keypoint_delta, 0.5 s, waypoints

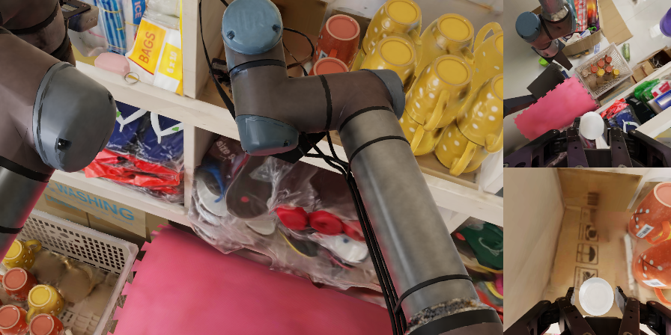R 69 805 590, 8 94 34, 97 0 -24, 66. L -198 643 405, 0 100 0, -61 0 79, 37. Camera 854, 7 88 47, 100 -8 0

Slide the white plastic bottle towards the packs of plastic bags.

R498537449499426596511429610 L500500500523500471477500529
